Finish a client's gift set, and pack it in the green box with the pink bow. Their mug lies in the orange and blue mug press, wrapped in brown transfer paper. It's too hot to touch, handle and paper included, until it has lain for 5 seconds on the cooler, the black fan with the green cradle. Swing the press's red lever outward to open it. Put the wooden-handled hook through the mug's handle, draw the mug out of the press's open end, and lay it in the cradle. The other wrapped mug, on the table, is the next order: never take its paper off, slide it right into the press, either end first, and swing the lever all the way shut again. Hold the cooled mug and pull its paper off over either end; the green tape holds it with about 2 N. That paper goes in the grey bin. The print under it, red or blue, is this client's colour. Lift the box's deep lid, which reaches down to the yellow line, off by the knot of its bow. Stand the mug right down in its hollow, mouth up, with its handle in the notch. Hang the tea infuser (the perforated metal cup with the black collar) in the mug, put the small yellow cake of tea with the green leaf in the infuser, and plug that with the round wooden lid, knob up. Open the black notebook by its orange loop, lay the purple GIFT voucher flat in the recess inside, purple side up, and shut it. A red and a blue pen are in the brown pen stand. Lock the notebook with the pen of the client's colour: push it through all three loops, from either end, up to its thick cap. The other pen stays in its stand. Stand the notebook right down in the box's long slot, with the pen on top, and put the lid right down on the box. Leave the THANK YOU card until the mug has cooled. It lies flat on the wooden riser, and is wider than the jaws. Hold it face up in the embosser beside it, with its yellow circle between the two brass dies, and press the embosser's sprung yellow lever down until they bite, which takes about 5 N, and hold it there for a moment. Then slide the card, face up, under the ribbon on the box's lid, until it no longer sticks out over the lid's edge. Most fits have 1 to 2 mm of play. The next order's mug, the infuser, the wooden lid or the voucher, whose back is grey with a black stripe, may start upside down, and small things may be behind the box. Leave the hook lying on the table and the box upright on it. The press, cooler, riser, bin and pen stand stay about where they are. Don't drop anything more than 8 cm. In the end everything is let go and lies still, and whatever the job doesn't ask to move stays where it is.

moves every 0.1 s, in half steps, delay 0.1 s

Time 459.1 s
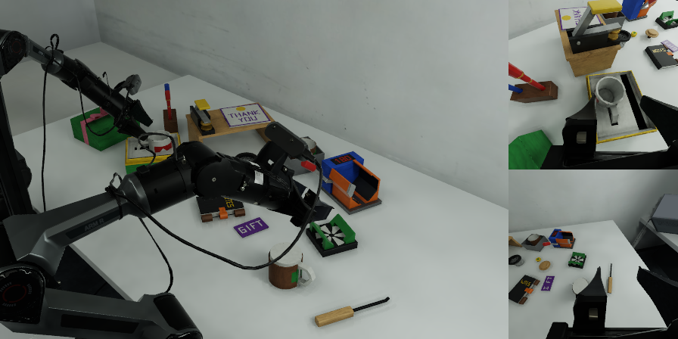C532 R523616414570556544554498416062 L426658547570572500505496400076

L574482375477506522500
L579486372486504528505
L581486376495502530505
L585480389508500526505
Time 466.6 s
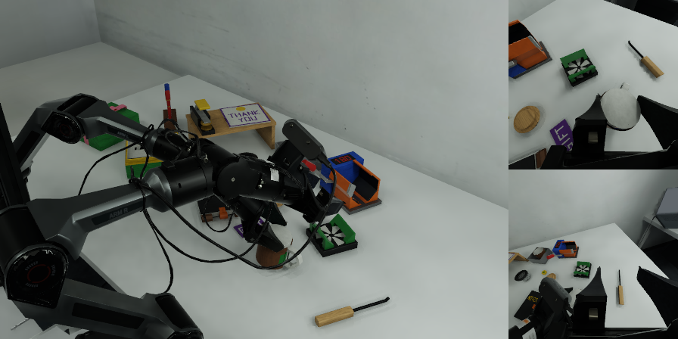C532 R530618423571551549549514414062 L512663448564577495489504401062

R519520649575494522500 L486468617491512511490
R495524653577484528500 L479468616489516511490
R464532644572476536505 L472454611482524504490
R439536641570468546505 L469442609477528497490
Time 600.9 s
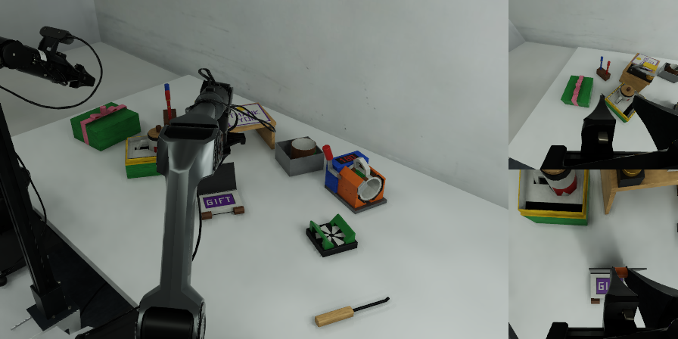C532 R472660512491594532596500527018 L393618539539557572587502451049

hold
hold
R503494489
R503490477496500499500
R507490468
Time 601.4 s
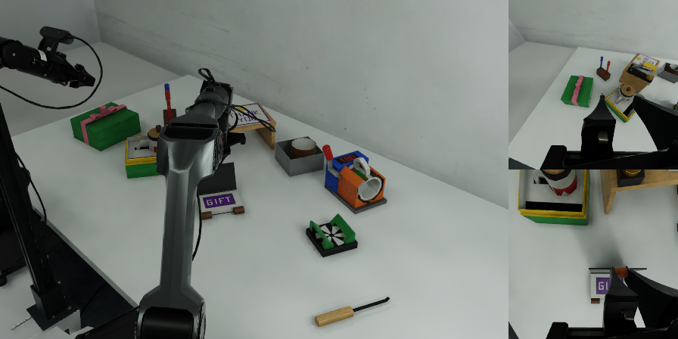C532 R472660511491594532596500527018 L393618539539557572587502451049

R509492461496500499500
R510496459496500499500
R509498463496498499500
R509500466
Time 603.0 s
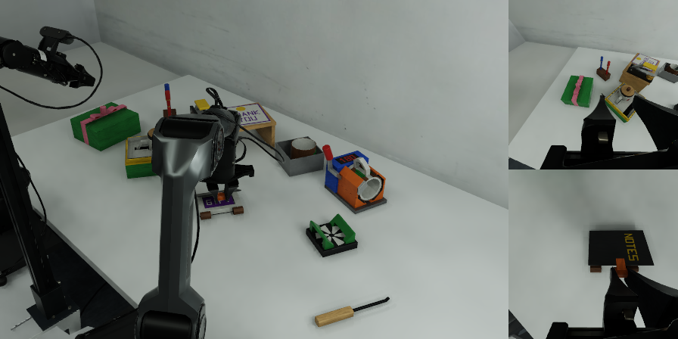C532 R478672489493598519596501526018 L393618539539557572587502451049

R504564493494498497500
R503544497
R503524500
R503512500
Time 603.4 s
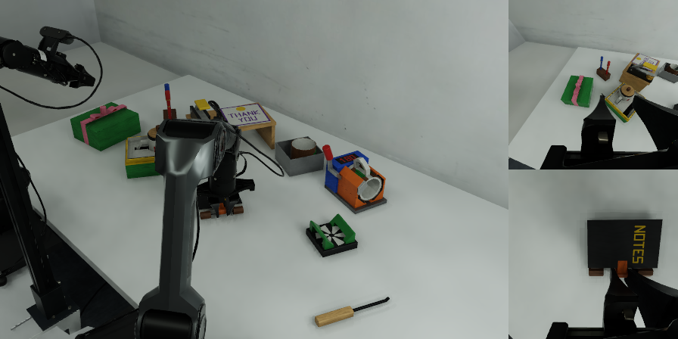C532 R478680487494599516596502526018 L393618539539557572587502451049

R503508500
R501508499
R501508499
R501506499
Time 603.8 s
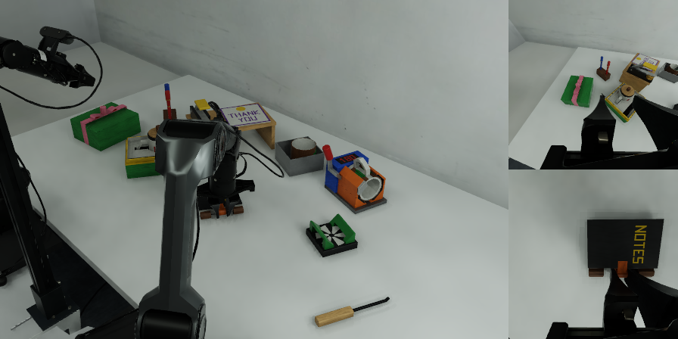C532 R478680487494599516596501527018 L393618539539557572587502451049

R500504500
hold
hold
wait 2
R501500499499500499514 L507506504492498494500
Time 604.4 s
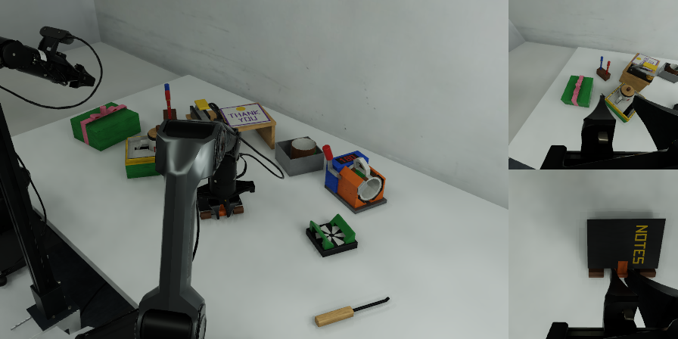C532 R478681487494598516596501527018 L393618539539557572587502451049

R501500499499500499510 L513510507483494488500
L525516512469486477500
L534524517458480468500
R500482497 L542534523445472461500
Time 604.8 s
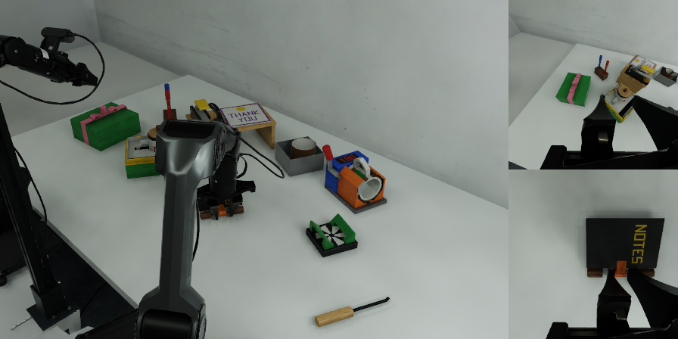C532 R479681487495599516596500528028 L395619540541560568589491455049

R501466493 L548538526438468454500
R504450493500508503500 L553538529434464453500
R506436497501512504500 L555536530433464451500
R515438507504526510493 L553534532433462451494
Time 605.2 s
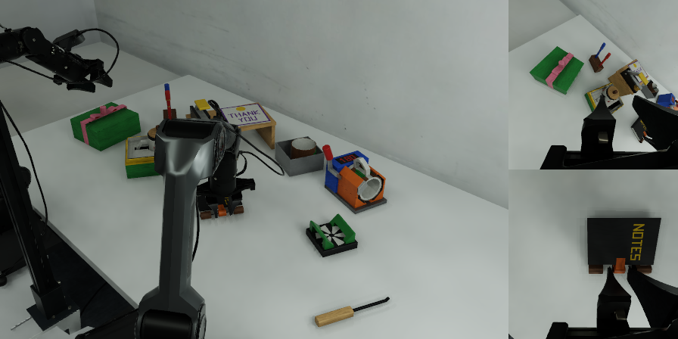C532 R478678487495599516596501526028 L402625545546571554588458480049

R522446514505538514493 L552534533433462451494
R531456523507556521487 L552528536434460453495
R535460530507568527490 L550526537434460453500
R542470534505576531489 L549526542435458454500
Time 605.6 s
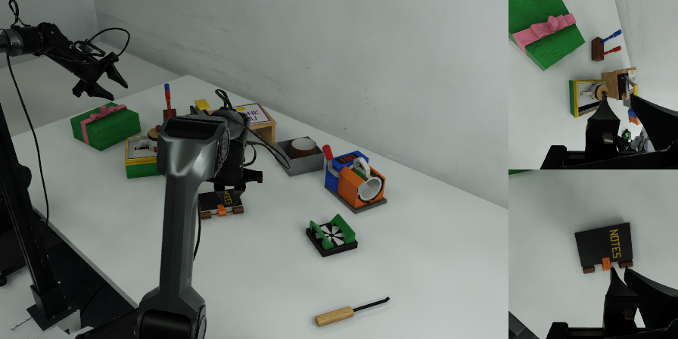C532 R483671489493598519600507505015 L410631551555575538574436520043

R545484532505580534493 L546526544435458454500
R541502527504572533492 L543524550435458454500
R537510523504562530500 L540522553434458453500
R527512524504546521500 L539520557434458453494
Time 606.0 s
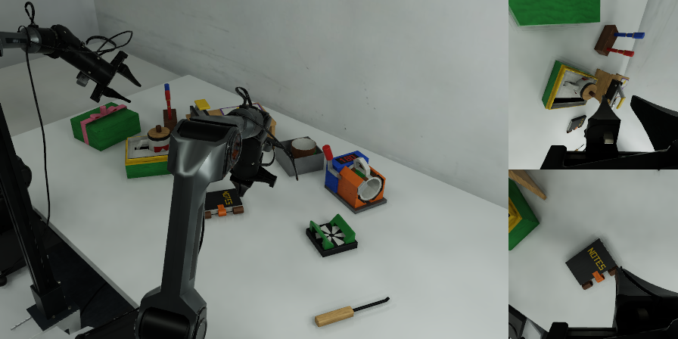C532 R491670493487596525591522464000 L417636559565571527547434559043

R521512521504534516500 L536520560434458453494
R510506516504520510500 L530520563436460451495
R506498511504510504500 L526520567436460451500
R501494510506506503500 L520520572437460450500
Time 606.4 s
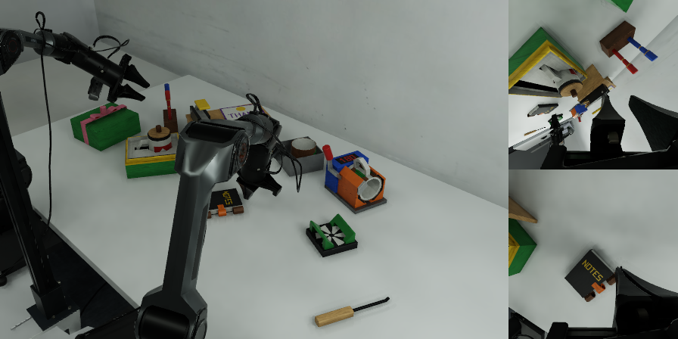C532 R494673495485595528582528450000 L422641570576562522513453587036

R501492507 L518520575437458450500
R500494506 L513518568447464454500
R500494503 L509514561454470458500
R500496500 L511510545466480468500
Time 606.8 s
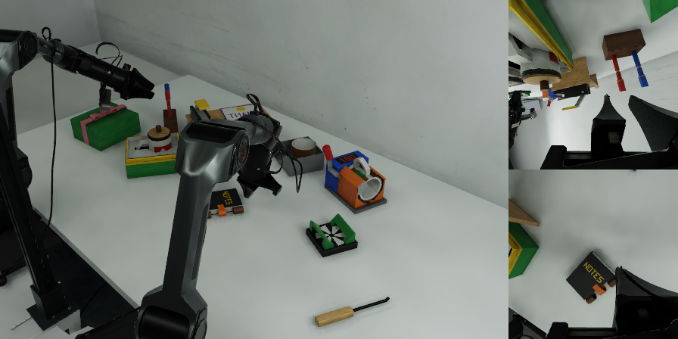C532 R494673496485594530581529449000 L424646583584549524481484597035

R500496500 L515508533475486477500
L513502516486494486500
L510498504493498490500
L508496500496502493500
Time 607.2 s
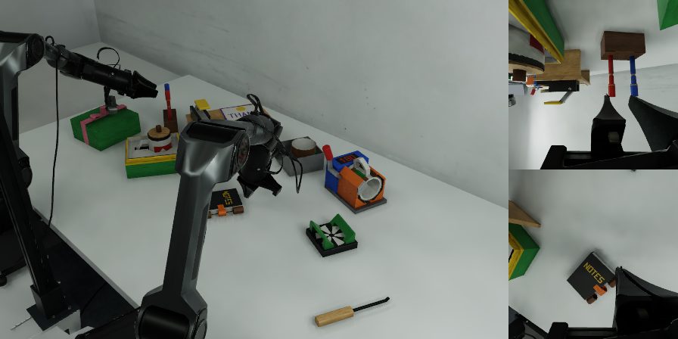C532 R494673496484594530580530449000 L424648588586543527471498596035

L509496497497502494500
L507498496496502496500
L507498496
L507498496
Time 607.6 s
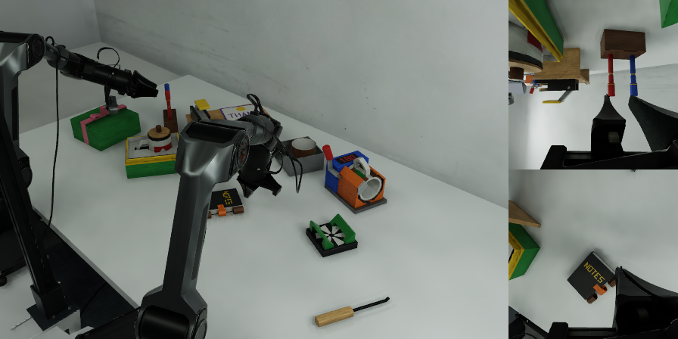C532 R494672496484594531580530449000 L425648589586543527471499596035

L504498499
hold
hold
hold
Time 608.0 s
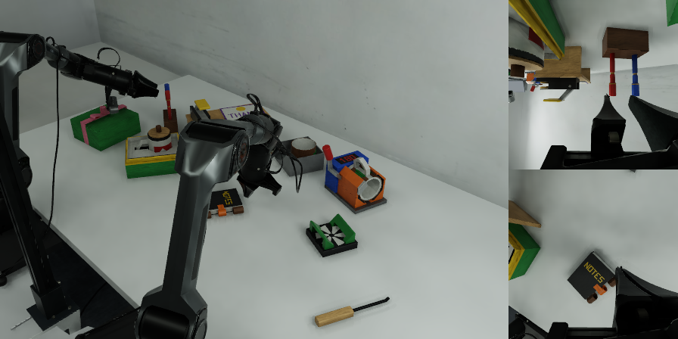C532 R494672496484594531580530449000 L425647588587542526471500596035

hold
R499518507 L510506502
R498536513 L521510504
R496548516 L532514507
R493556515 L539518512
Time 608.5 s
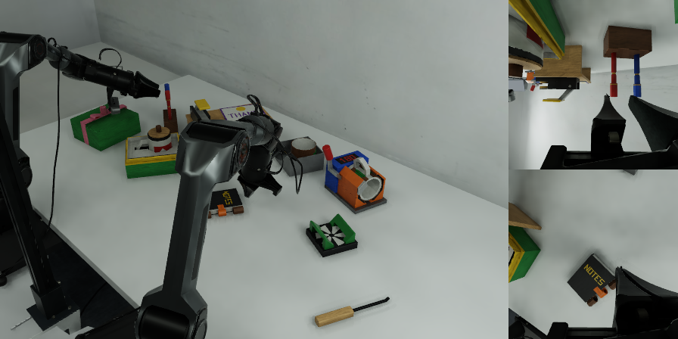C532 R494674497485594532580531448000 L427648588588541525472501596035

R493542510 L534518515
R491528506 L528516514
R491516503 L514510511
R491512503 L506506509
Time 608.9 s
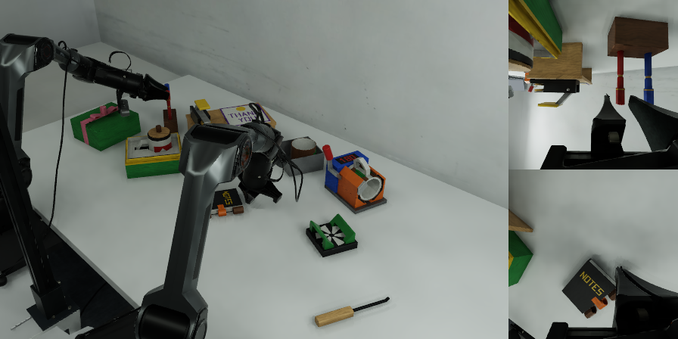C532 R495679499485594532579531447000 L433650589588541524472502596035

R492512500 L500504508
R492512500 L499504507
R493510501 L500504506
R496506501 L499504504
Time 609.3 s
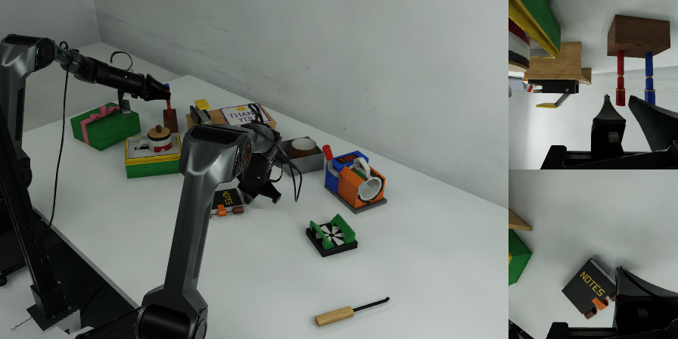C532 R494680499485594531580530448000 L433651590588541525472502596035

L499504504
hold
L500502500501500501465
L500500500500500500465
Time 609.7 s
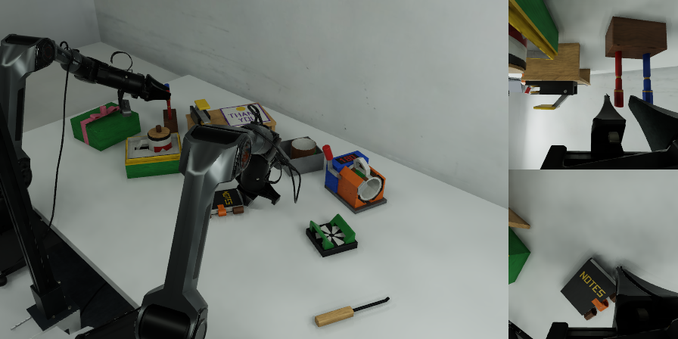C532 R493680499485594531580530448000 L433651591587542526471501596028

L500500500500500500480
L500500500500500500487
L500500500500500500487
L500500500500500500487
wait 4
L499490499
L499480499
L500470500
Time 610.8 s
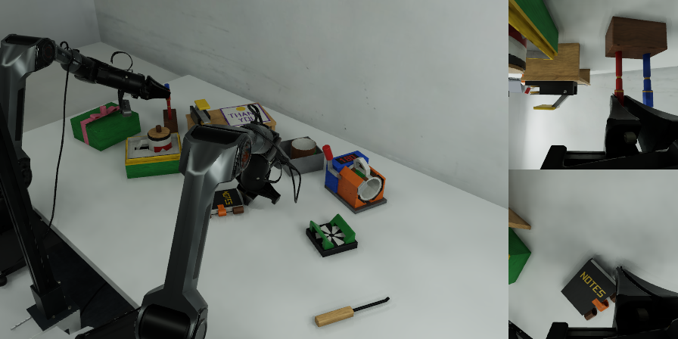C532 R494680499485594531580530448000 L433651591587542526471501596014

L499460499
L500454497
L500452497
L499450496
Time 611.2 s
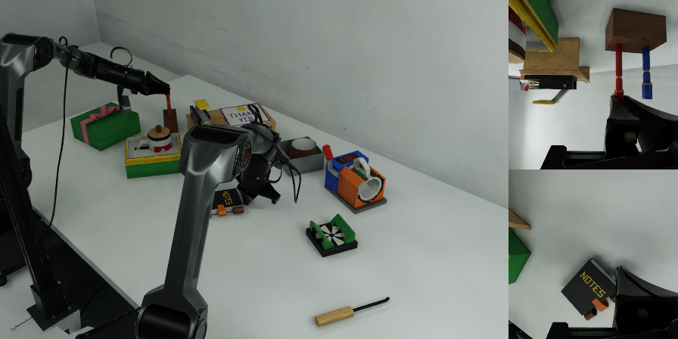C532 R494680499485594531580530448000 L433647591587542526470502595014

L499446496
L500438494
L502436490
L516438473504512504490
